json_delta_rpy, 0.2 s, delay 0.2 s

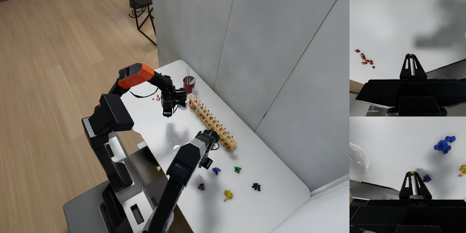R 327 -152 60, 0 0 -100, 42 -91 0, 7. L 335 188 65, 0 0 -100, -51 -86 0, 7. Camera 42 -425 1025, 27 50 -82, 87 -49 -1

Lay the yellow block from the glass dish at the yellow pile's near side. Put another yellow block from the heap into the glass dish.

{"right": {"position": {"x": 10.8, "y": -50.3, "z": -3.1}, "rotation": {"roll": 0.1, "pitch": -0.3, "yaw": -6.2}, "grip": 0.02}, "left": {"position": {"x": -11.5, "y": -52.4, "z": 2.6}, "rotation": {"roll": -0.1, "pitch": -0.1, "yaw": -2.8}, "grip": 0.01}}
